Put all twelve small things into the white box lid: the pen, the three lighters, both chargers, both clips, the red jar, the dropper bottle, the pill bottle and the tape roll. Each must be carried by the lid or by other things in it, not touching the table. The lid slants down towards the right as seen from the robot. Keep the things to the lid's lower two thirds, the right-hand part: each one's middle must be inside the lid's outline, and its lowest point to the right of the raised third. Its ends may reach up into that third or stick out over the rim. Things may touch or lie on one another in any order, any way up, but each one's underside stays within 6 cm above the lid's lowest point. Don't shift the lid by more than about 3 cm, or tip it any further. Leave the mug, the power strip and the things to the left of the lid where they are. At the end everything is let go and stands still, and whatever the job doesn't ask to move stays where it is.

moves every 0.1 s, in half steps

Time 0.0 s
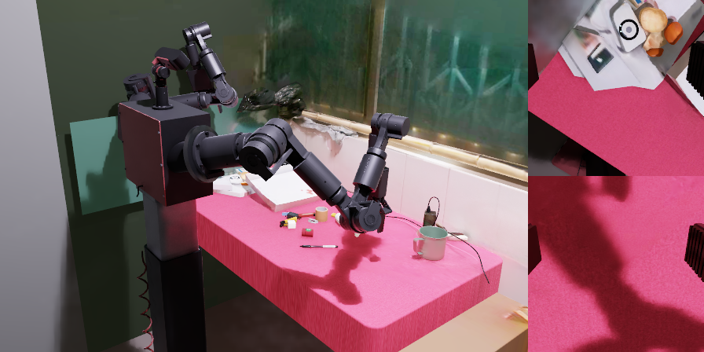C520 R592685627501600501557500418085e571652578 L445628797522595521596484476086e469598747

R500502510e499500504
R494508535502496501500e496498515 L494500505
R486516572506494499500e495498531 L494500505
R480520604508492499500e492496544 L498500503
R469524632508488499500e490490557 L498500503
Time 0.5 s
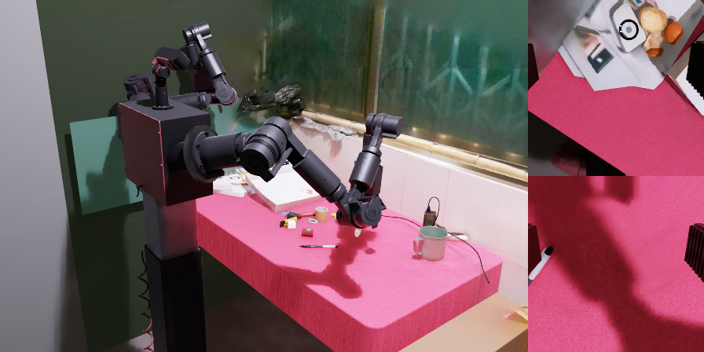C520 R590687640501600505560503420085e569652584 L445628797522595521596484476086e469598747

R459524652508486496500e487484568 L496500505
R448524661509484492500e485480571
R438520663510482490500e484476572
R433518657511482488500e482472571
R429516649511482486500e481468568
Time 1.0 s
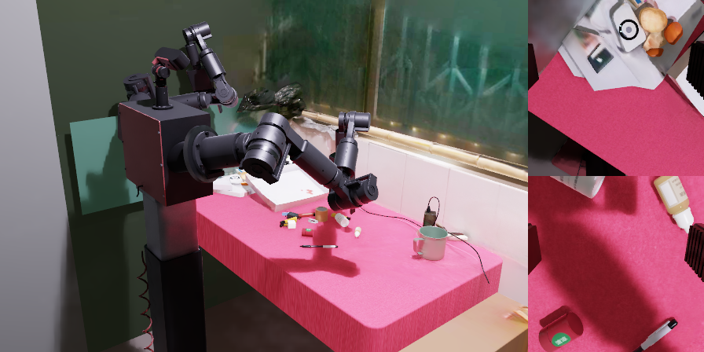C520 R578693682508599515570505429085e566646603 L445628797522595521596484476086e469598747

R432514631509482484500e483466562
R441510613509484484500e485466554
R449508589508486486500e487470545
R462506561506490489500e489478532
R477504535502494494500e493486520
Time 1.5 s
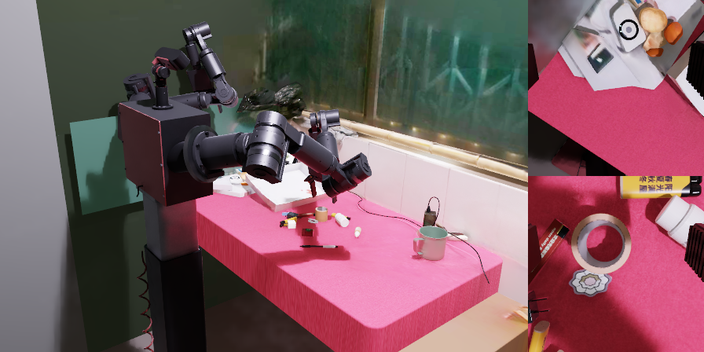C520 R564694710519595525579501438085e562639615 L445628797522595521596484476086e469598747

R490504510e497494508
R498504499
R500504497
R498504496
R498506496
R498506496
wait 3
R500502500500500500495
R500502500500500500495
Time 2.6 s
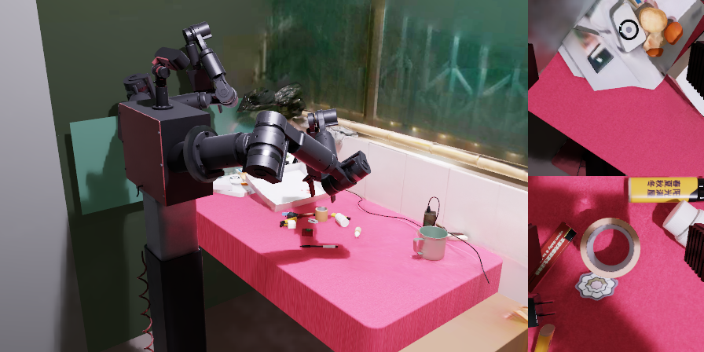C520 R563695711519595525579500439085e561638617 L445628797522595521596484476086e469598747

R496512499500496500495
R492524497500490500492
R491528496500488500492
R495528496500490500492
R498530499500494500492
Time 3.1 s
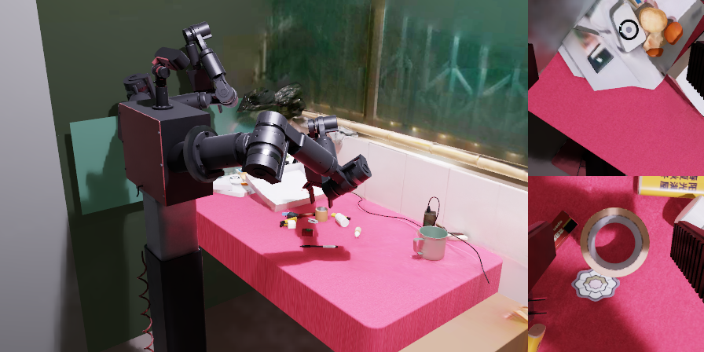C520 R562700711517595527583500445072e562640614 L445628797522595521596484476086e469598747

R498530499500494500494
R498528499500496500495
R500526497
R498524499
R500520500
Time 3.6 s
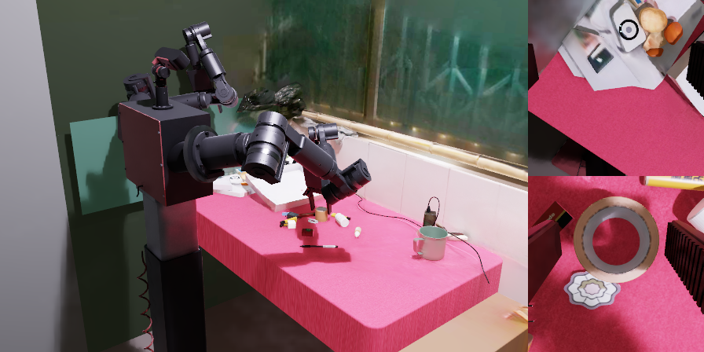C520 R561707711517595527585501447065e561643611 L445628797522595521596484476086e469598747

R500516500
R500516500
R500510500500500500495
R500504500500500500495
R500500500500500500495
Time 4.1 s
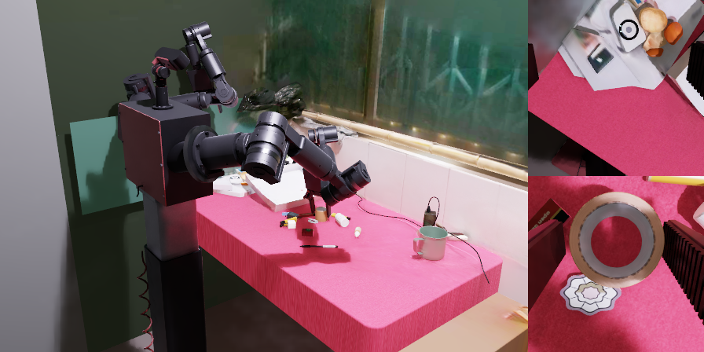C520 R562709711517595527585501447061e561644611 L445628797522595521596484476086e469598747

R500500500500500500492
R500500500500500500495
R500500500500500500492
R500500497500500500492
R500500500500500500495
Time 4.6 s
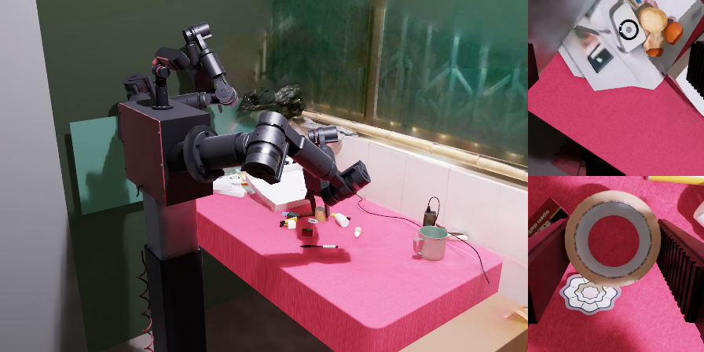C520 R561709711516595527585501447050e561644611 L445628797522595521596484476086e469598747

R500500500500500500492
R500500500500500500495
R500500500500500500495
R500494500500500500495
R500488500500500500506
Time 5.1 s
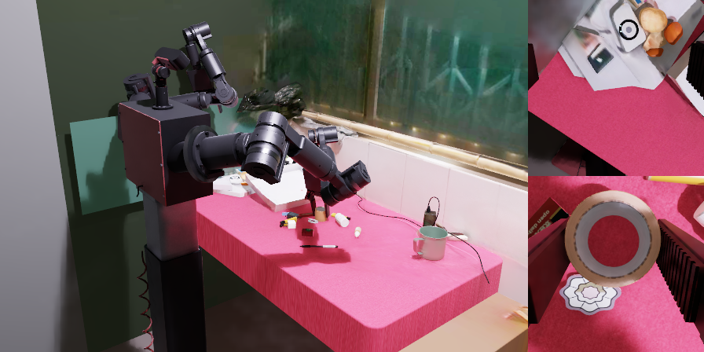C520 R561709711517595527585501447050e561644611 L445628797522595521596484476086e469598747

R500478500
R500472500
R500470503
R500472503
R502484501
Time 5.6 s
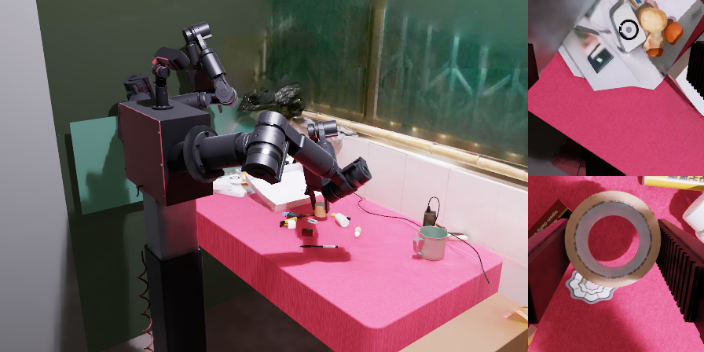C520 R561704710517595527585500448050e562642612 L445628797522595521596484476086e469598747

R502494501
hold
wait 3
R498498513502500501500e496498505
R496492549508496503500e488496519
R493486597516492505500e479490534
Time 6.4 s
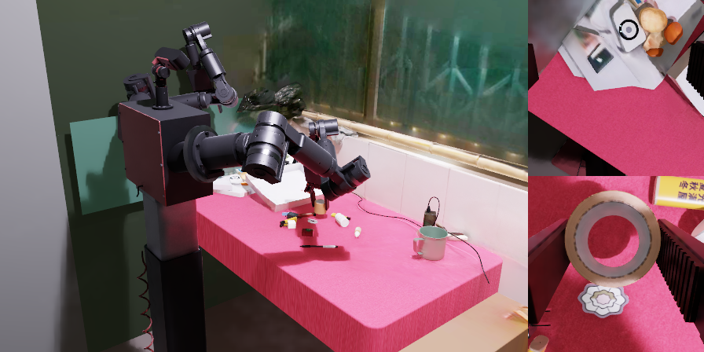C520 R561702717515594531586503449050e560640615 L445628797522595521596484476086e469598747

R490478634524492505500e469484549
R486472656528490506500e459480559
R480466664529488504500e451476563
R476466659528490503500e448470563
R469468649529490501500e445468561
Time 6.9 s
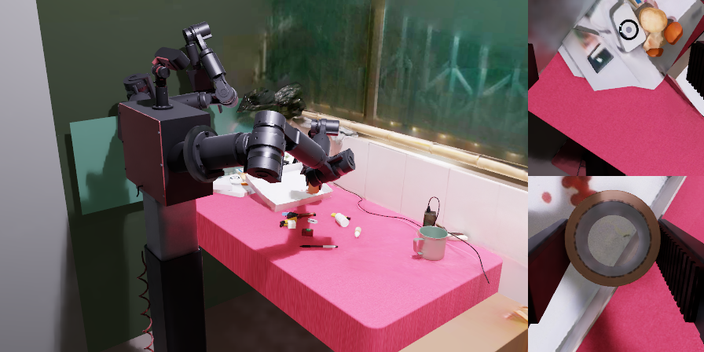C520 R557695758507583555591517462050e549635630 L445628797522595521596484476086e469598747

R470474627526490499500e450470550
R470482600518492499500e455470544
R472486574514494498500e461474536
R481492543508496499500e476486519
R491496516e490494507
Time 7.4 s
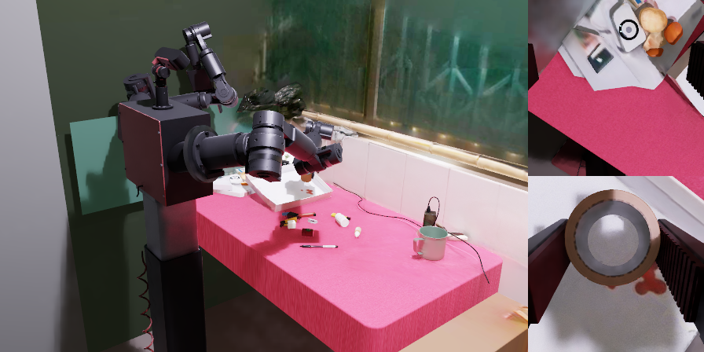C520 R551691778505575566593520470050e540629638 L445628797522595521596484476086e469598747

R498500503
hold
hold
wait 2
R499510504
R501522508
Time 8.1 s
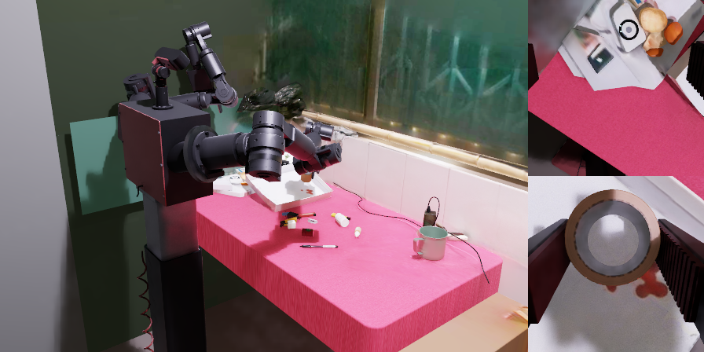C520 R551692779505575566593520470050e539629639 L445628797522595521596484476086e469598747

R501528508
R500526510
R498526509
R498522509
R501516506
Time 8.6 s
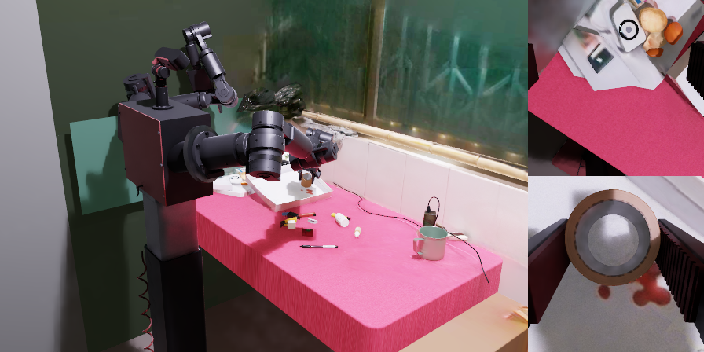C520 R552699781505575566593519470050e536627641 L445628797522595521596484476086e469598747

R499512504
R499512504
R500508503500502500514
R499502502500502500511
R499500502500500500509
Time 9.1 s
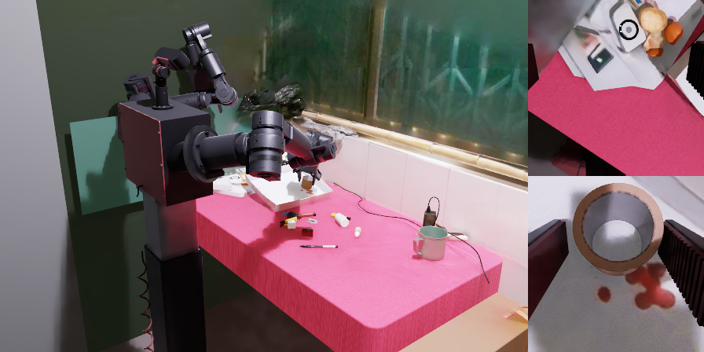C520 R551701782505575566593520470058e535626642 L445628797522595521596484476086e469598747

hold
hold
hold
hold
R500496497
R500490493
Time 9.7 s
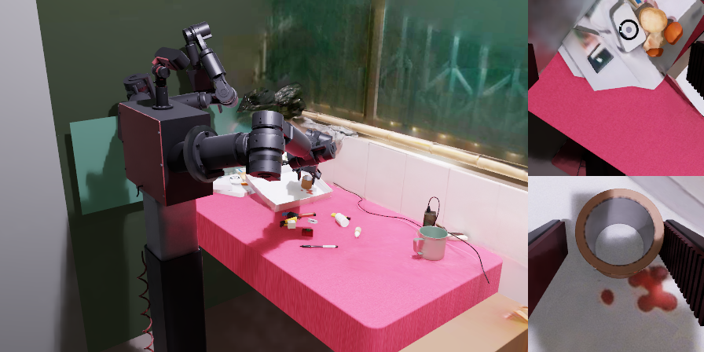C520 R551699782505575566593520470059e535626642 L445628797522595521596484476086e469598747

R498484489
R501478486
R499478484
R499476484
R502482487498498499495
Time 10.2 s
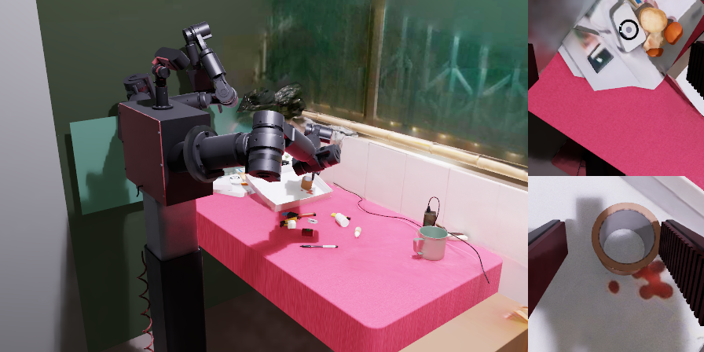C520 R550693779505575566593521470059e539630638 L445628797522595521596484476086e469598747

R502488491498498499495
R501494496500500500495
hold
hold
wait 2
R512498494e509504494
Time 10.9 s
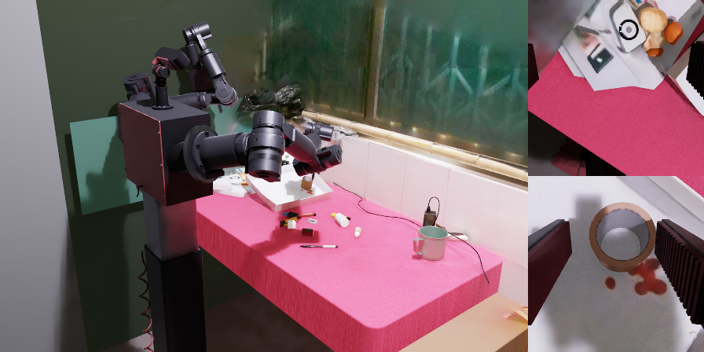C520 R551692778505575566593520470054e542630637 L445628797522595521596484476086e469598747

R541498471496494495500e536506479
R575500439493488490500e565506459
R598502406488482486500e592504436
R604508373482474484500e606498417
R597514343478466483500e612490399
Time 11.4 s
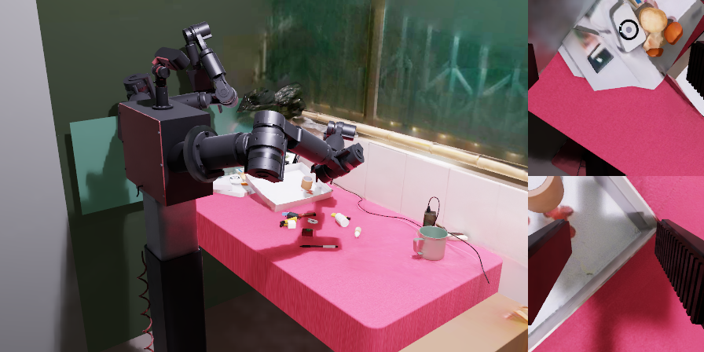C520 R571692755502581558599507487054e560630623 L445628797522595521596484476086e469598747

R580522318475462484500e609482387
R558528301471460489500e598474381
R538528299469462492500e582466386
R524524313472466494500e565462399
R509520350477472498500e544468421
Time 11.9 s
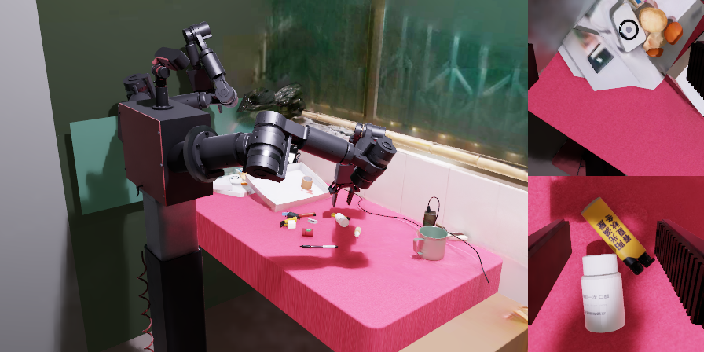C520 R581699707493593536598499522054e581624597 L445628797522595521596484476086e469598747

R506510405486486499500e525478453
R504504461494496498500e509490482
R502502491
hold
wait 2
R498512499
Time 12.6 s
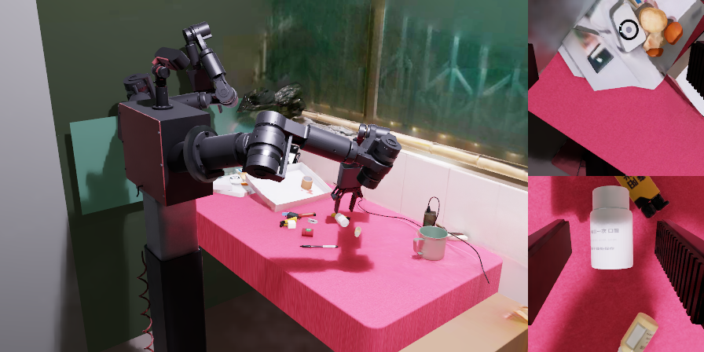C520 R582700698492595531596499527054e584621591 L445628797522595521596484476086e469598747

R498524499500498500500
R498530496
R498520496499498502500
R500520497
R500524500
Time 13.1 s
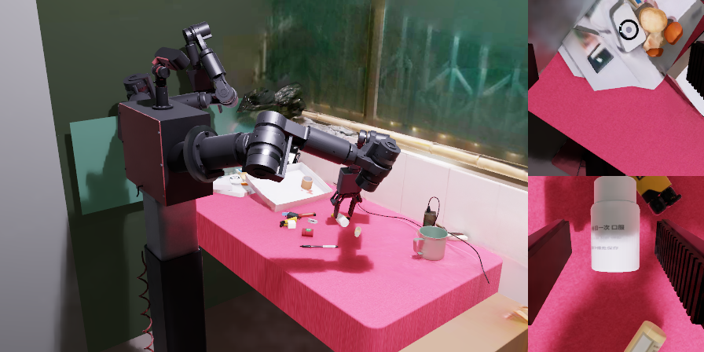C520 R581705698491595530596500528054e583623591 L445628797522595521596484476086e469598747

R500524500
R500522500
R500520500
R498518499
R498516499
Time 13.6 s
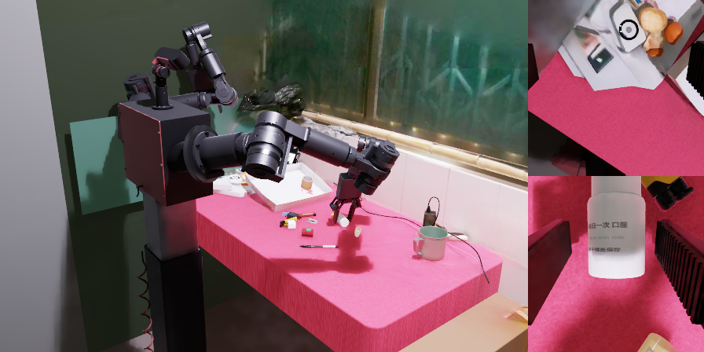C520 R581711698491595530596500528054e582626591 L445628797522595521596484476086e469598747

R500508500500500500495
R500502500500500500495
R500500500500500500492
R500500500500500500492
R500500500500500500492
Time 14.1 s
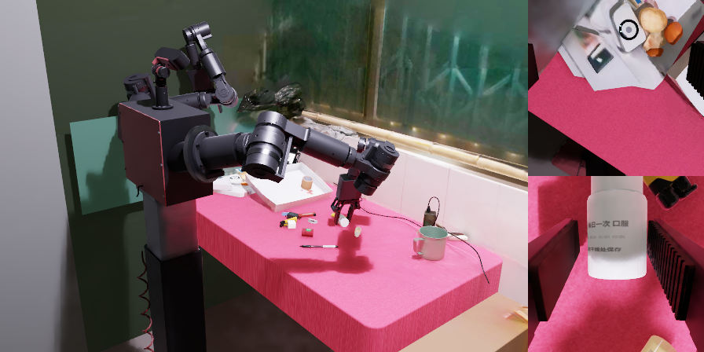C520 R581712698491595530596500528042e582626591 L445628797522595521596484476086e469598747

R500500500500500500492
R500500500500500500492
R502500501500500500492
R500500500500500500492
R500500500500500500495
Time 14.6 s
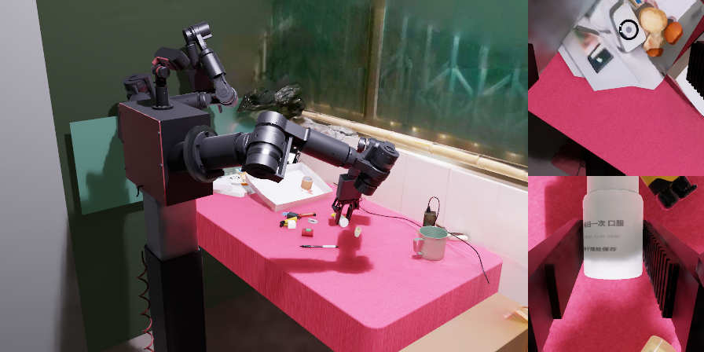C520 R581712698491595530596500528035e582626591 L445628797522595521596484476086e469598747

R500500500500500500495
R500494500500500500506
R500488500
R500480500
R500474500
R500470500
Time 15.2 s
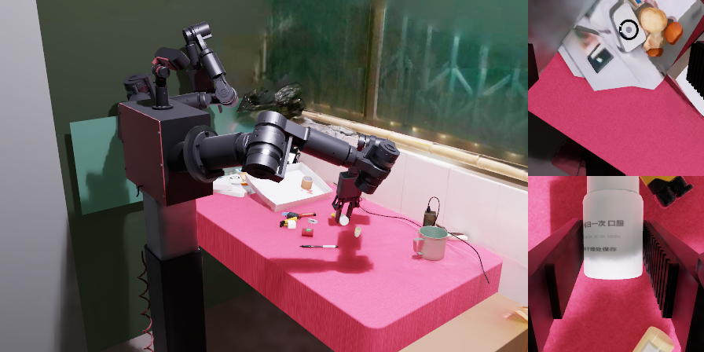C520 R581709697491595530596500528035e583625591 L445628797522595521596484476086e469598747

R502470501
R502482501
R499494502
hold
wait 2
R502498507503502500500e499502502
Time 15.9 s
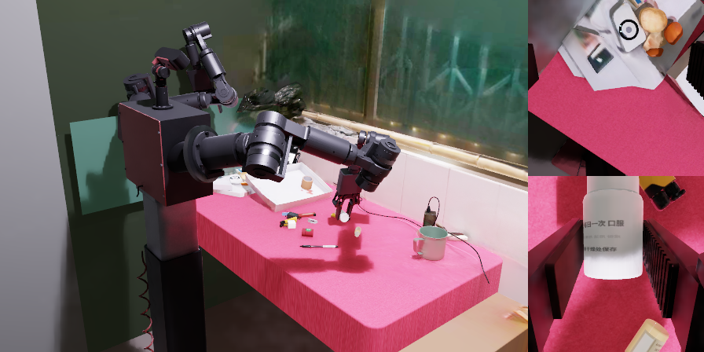C520 R581706697491595530596500528035e583624592 L445628797522595521596484476086e469598747

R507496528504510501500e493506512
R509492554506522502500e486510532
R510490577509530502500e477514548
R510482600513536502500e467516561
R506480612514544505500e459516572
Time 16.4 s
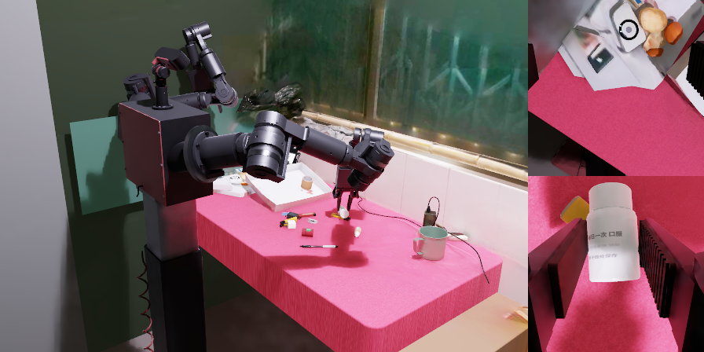C520 R584703712497593537600501506033e579626600 L445628797522595521596484476086e469598747

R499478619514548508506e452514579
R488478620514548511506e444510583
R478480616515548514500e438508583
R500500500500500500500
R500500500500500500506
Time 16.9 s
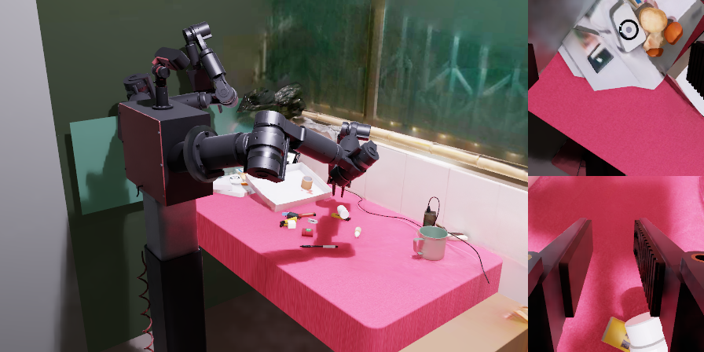C520 R583699735506589546596508472027e568629616 L445628797522595521596484476086e469598747

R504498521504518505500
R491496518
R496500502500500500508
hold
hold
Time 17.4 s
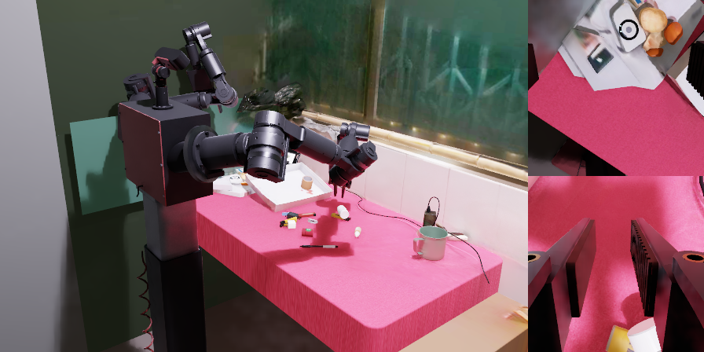C520 R582699738506588547594510468023e567629617 L445628797522595521596484476086e469598747

hold
hold
R500500500500500500531
R500500500500500500531
R500500500500500500523
R500500500500500500507
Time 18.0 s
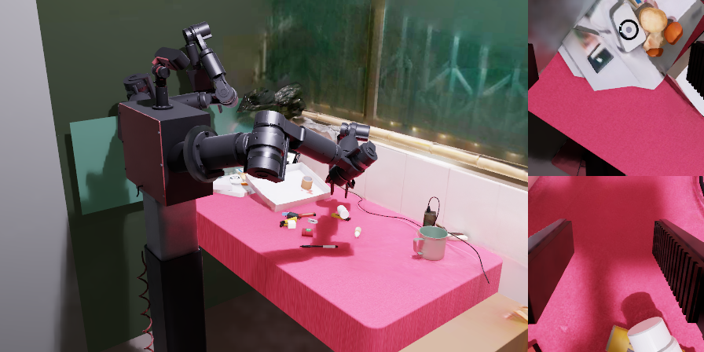C520 R583699738506588547594510468051e567629617 L445628797522595521596484476086e469598747

hold
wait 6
R500500493498496499500e501498498
R502500477494486498500e509498492
R505500454489476494500e515494484
R505498436488468493500e522494474
